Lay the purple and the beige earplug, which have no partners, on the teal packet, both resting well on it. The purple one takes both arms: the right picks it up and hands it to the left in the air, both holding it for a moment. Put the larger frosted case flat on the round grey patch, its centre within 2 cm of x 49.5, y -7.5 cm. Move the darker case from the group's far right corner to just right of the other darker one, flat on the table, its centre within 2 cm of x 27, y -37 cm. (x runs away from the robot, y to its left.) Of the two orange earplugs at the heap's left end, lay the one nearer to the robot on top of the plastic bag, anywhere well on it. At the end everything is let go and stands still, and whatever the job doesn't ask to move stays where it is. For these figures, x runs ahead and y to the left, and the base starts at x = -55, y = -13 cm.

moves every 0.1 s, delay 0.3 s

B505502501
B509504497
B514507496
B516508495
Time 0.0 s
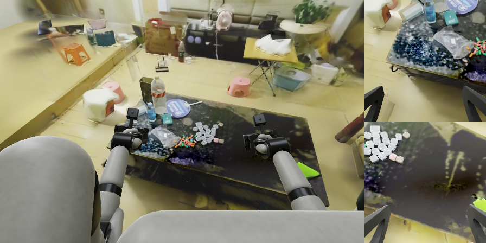C545 R586659382514569571597477504089e575601268 L446654386489566574599517499089e456601270

B517509495
B517509494
B517509494
B518509494
B518509494
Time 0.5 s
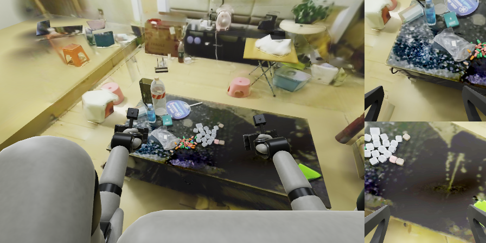C545 R586655387514569571597477503089e574597272 L446650392490566574598517498089e455597274

B518509494
B518509494
B517509494
B517509494
B517509495
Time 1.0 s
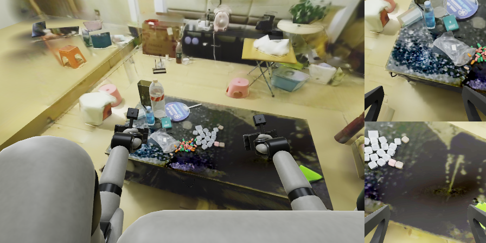C546 R583659386513569571597477504089e573601272 L443654390489566574599517499089e453601272

B517509495
B517509494
B518509494
B518509494
B518509494
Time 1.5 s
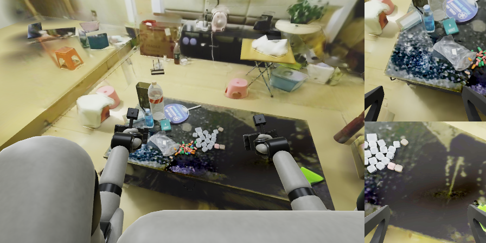C545 R584662378514569571597477503089e573604264 L444657383490566574598517499089e453604266

B517509494
B517509494
B517509494
B517509494
B518509494
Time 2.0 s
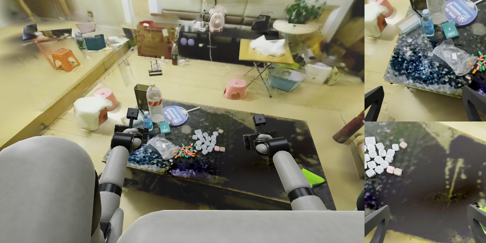C546 R585660378514569571597477503089e573602264 L445655384490566574598517498089e454602266

B518509494
B518509494
B517509495
B517509494
B517509494
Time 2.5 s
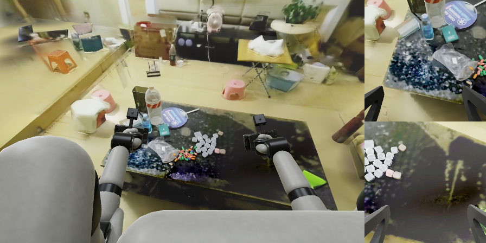C546 R585660375514569571597477503089e573602260 L445655380490566574598517498089e454602263

B517509494
B517509494
B517509494
B518509494
B518509494
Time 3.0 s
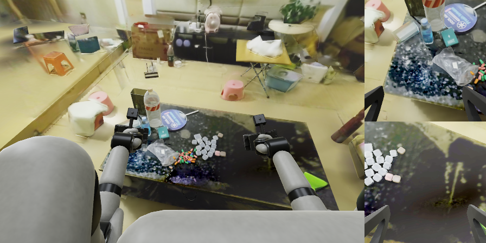C546 R584661383514569571597477503089e573603268 L444655388490566574598517498089e453603270

B518509494
B517509495
B517509494
B517509494
B517509494
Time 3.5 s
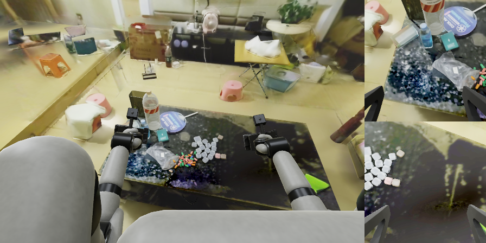C546 R587658384513569571597477504089e577600270 L447653388489566574599517499089e458600271

B517509494
B517509494
B517509494
B518509494
B518509494
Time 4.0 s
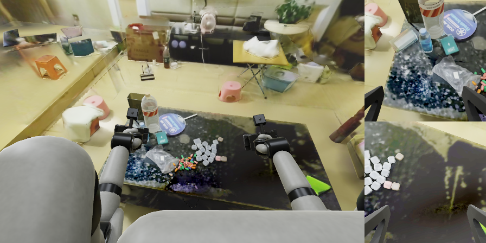C546 R586660381514569571597477503089e574602266 L446655386490566574598517498089e455602269

B518510495
B517510494
B517510494
B517509494
B517509494
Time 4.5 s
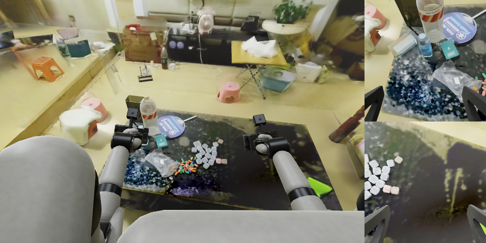C546 R589664378514569571597477503089e578606263 L449658383490566574598517498089e458606266

B518509494
B517509494
B518509494
B517509495
B517509495
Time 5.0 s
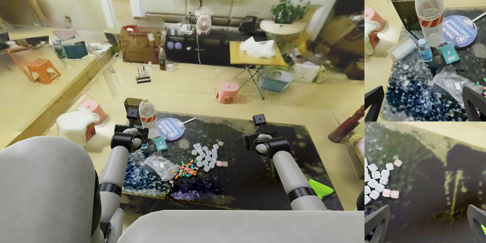C546 R587661383514569571597477504089e577603268 L447656387489566574599517499089e457603269

B517509494
B517509494
B518509494
B518509494
B518509494
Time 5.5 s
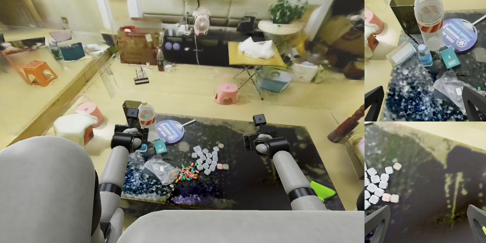C546 R589660380514569571597477503089e578602266 L449654385489566574599517499089e458602268

B517509494
B517509494
B517509494
B517509494
B517509494
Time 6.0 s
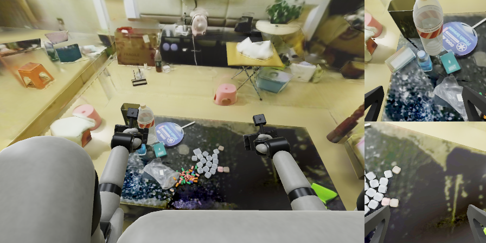C546 R586660384514569571597477504089e576602270 L446654388489566574599517499089e457602271

B517509494
B517509494
B517509495
B517510495
B517510494
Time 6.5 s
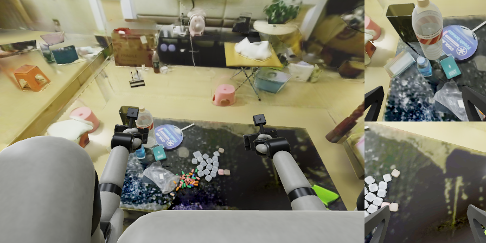C546 R586662382514569571597477503089e575604267 L446657387489566574599517499089e455604269

B518509494
B518509494
B518509494
B517509494
B517509494
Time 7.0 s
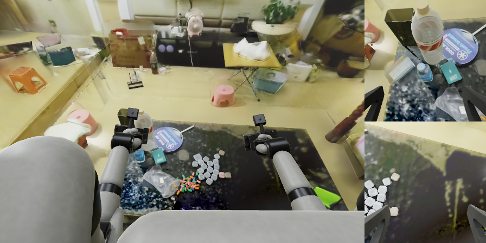C546 R587662382514569571597477503089e576604267 L447657386490566574599517499089e457604269

B517509494
B517509494
B517509494
B517509494
B517509494
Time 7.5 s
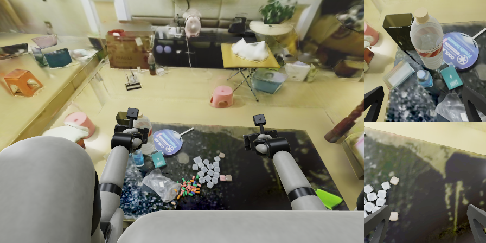C546 R587659378515569571597477502089e574601263 L447654384490566574598517497089e455601266

B517509494
B517510494
B517510494
B517510495
B518509495
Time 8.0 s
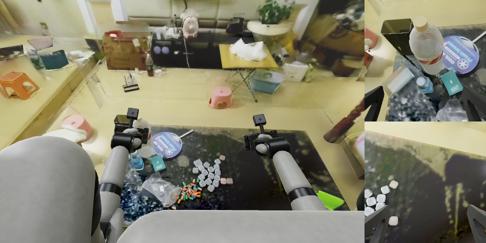C546 R588663380514569571597477503089e577605266 L448657384489566574599517499089e458605267

B518509494
B518509494
B517509494
B512507496
B508505498
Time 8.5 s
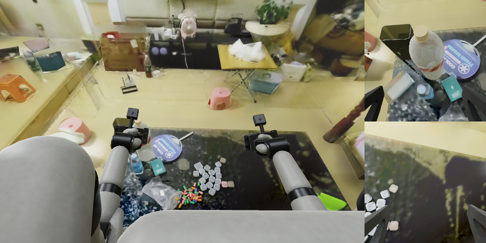C546 R588663378514569571597477502089e576605264 L448657384490566574598517498089e457605266

hold
hold
hold
hold
hold
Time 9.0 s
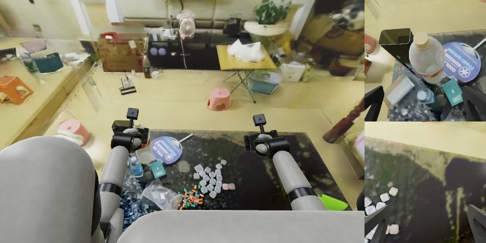C546 R584662380514569571597477503089e573604266 L444657385489566574599517499089e454604267

R497504503499501501461 L501503499500500500460
R495508506498502502461 L502505498500501500460
R491512511496503503476 L502507498499501500460
R488511516496504504500 L502509497499500500469
R488510518496504503500 L503511496499501499485
R489510519497504503500 L505512496
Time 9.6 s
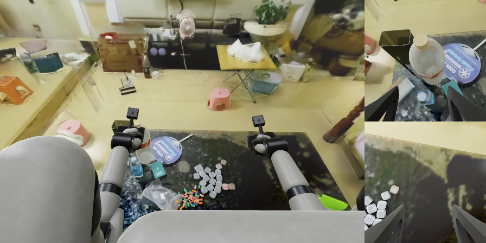C546 R583666381513573567598480502047e571603270 L444657385489566575599517499038e454604267

R490512518496505503500 L506518493498502499500
R489512517496505504500e478477537 L508522492497502499500
R486509519497504504500e478465546 L509523491497503499500
R483510520497503505500 L510524491498503499500
R481508518497502505500 L511526491498503499500
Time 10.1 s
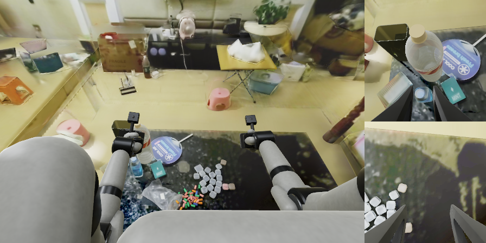C546 R579675387514579559599485495049e564595285 L445663382491567573599516497022e454605266

R485501519 L507520493
R486509513499500503500e485515509 L507521494498502499500
R494514505497502502500e487516508 L503514497
R493517506497502502500e488519507 L507519495499502499500
R489513508498500502500 L507516495
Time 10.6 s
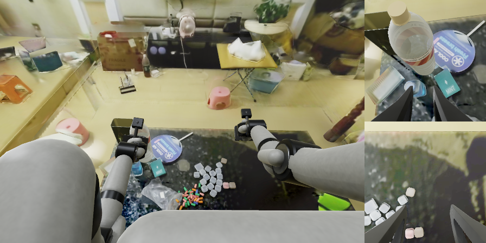C546 R577675396511582556599491493049e563584302 L454669379493569572599515495022e461609264

R485512511499500504500 L508524492498503498500
R492511509498501503500 L505518495
R491515507499502503500 L507522494498502499500
R494513507498502502500 L506516496
R492516506498502503500 L508522493498502498500
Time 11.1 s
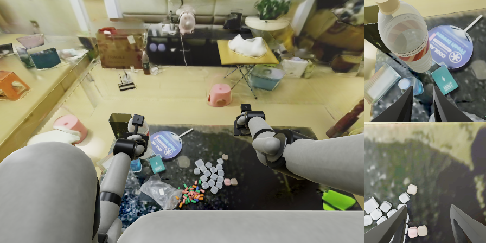C546 R574669395512585551599492490049e556580302 L453663376497571571599514490022e455609261

R496512507498502501500 L504516496
R494516506499502502500 L506522493498502499500
R495513506499502501500 L505516496
R494517505499502502500 L507522494498502499500
R496512505498502502500 L506517496e501532497
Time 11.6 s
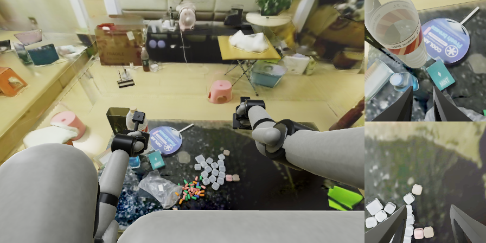C546 R570663399510587548599495488049e554577305 L454658375499572570598513488022e452610260

R495516505 L508522493498502498500e501533496
R497512506499501501500 L505516496
R495517504 L506522494499502499500
R496514503498501501500 L506515496
R495517505498502502500 L506522493498502499500
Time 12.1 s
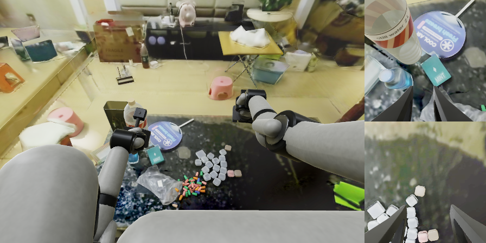C545 R570652402511588546599497484049e554568308 L458649375503574567598511483022e450605261

R495519505501502502500 L509526493498503498500
R497517504498501501500 L506521494498502498500
R497520503497501500500 L506521493498502499500
R497520504500501500500 L510524494499503499500
R498516506499501500500 L506521494
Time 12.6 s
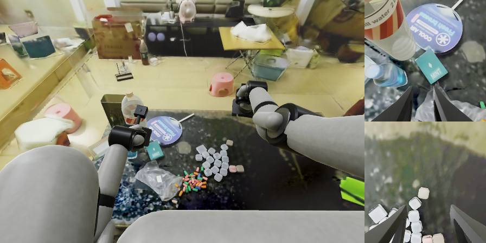C546 R569646403508590544599499483049e555564310 L462643372506575566598509481022e451605260

R499519504 L508521494498502498500
R499520505498501500500 L510525493498503498500
R499525503 L510531491497503498500
R499528501 L511530491498503498500
R499528501 L512531490498503498500
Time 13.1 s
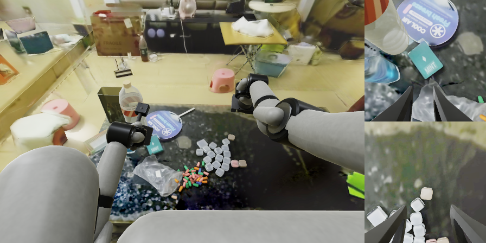C546 R563643406508590544599500483049e551565312 L460643370507577564598508480022e447607259

R500527502 L512532489497504498500
R500526502 L512531490497504498500
R500526501 L511530491498503498500
R501526500 L511528491498503498500
R501527500 L510527491497503498500
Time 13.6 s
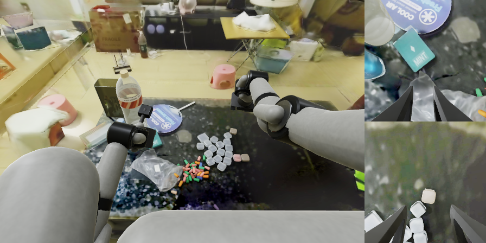C546 R568639400508590543598500482050e556561306 L470639360512579561596505474022e451604252

R501527500 L508522493498502498500
R501526500 L507518495
R501518500 L505512497500502499500e491517503
R501516500 L504510498e490513504
R501513499 L499506500
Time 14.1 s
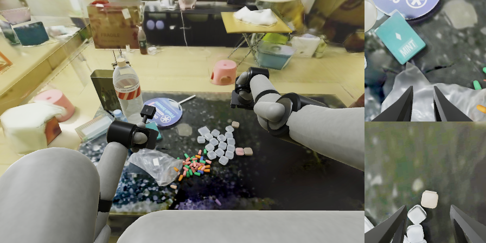C546 R564634404507590542599500484050e554557310 L470634358514580558596502473022e449601253

R501513499 L501506501
R501511499 L501505499
R501508500 L500503499e496505503
R501509500 L502503499499501499500
R501510499 L501504500
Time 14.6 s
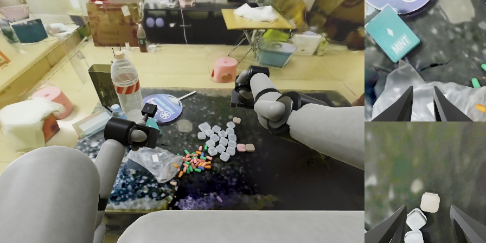C546 R560636407508590543599500483050e549559313 L467635361516580557596501470022e441603258

R501511499 L501505499
R502508499 L501504499
R502506499 L501503499
R502503499
R501501499
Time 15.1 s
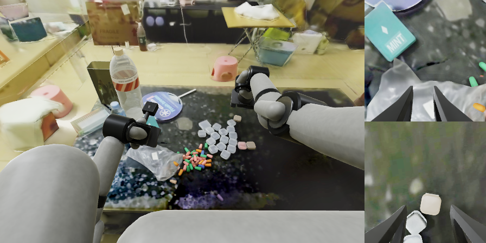C546 R568638401508590542598500481050e555561307 L475634356519581556595500468022e446604255

R501501499
hold
hold
hold
hold
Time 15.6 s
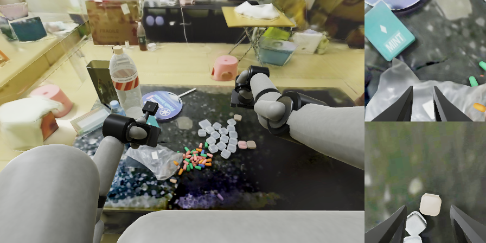C546 R567635404508590542598499482050e555561309 L475631358519581556595500469022e447602257

hold
R502501501501501500500e500503499
R506504501502502499500e501511497
R511507501503503498500e501520493
R514511499504503497500e502530489
R515512498506504497500e502539484
R510514494506504497500e501543480
R504515489506503497500e500543477
R497512487507502499500e498543473
R492510485507501500500e497539472
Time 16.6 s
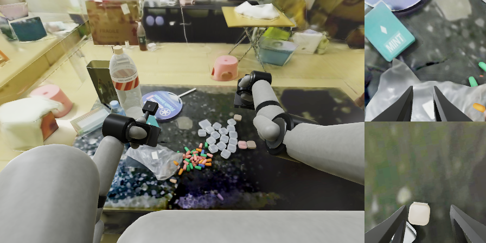C546 R573637405515585550597496476050e556572304 L475631358519581556595500469022e447602257

R489509483505500501500e497534473
R487506483504500501500e497528475
R489503487504500501500e498521480
R493503491503500501500e498514486
R499503495e499507493
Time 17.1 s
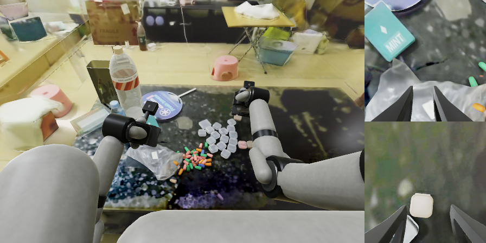C546 R569639399517579559597498475050e555588293 L475631358519581556595500469022e447602257

R501501498
hold
hold
hold
hold
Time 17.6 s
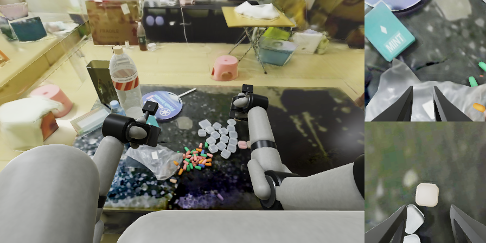C546 R567640397516578561597499475050e554593288 L475631358519581556595500469022e447602257

hold
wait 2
R501504505
R502507510
R504513517500501500500
R506513523501503501500e489472527
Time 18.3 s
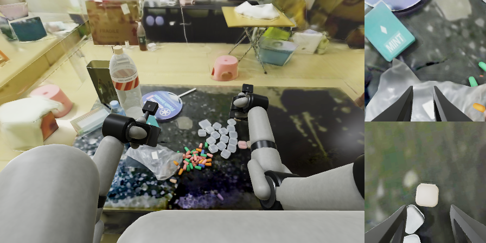C546 R567640397516577561597500475050e554591290 L475631358519581556595500469022e447602257

R503512519e487474523
R492508514
R491508508
R499510503
R500508501e494492506
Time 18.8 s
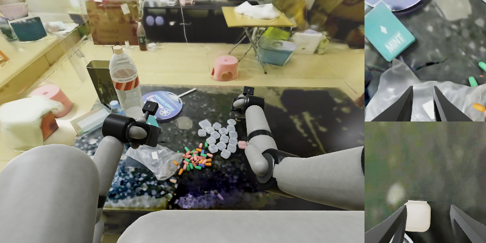C546 R569647404518577561596499472050e552584297 L475631358519581556595500469022e447602257

R500505502e492493505
R496504501
R493501502
R496501501500499501477
R498501501500499500477
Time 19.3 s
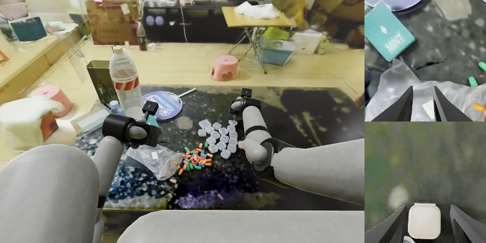C546 R570650405518577561596499472050e551580300 L475631358519581556595500469022e447602257

R498501501500499500488
R498501501500499501494
R499501501500500501494
R499501500500500500494
R499495500500500500504
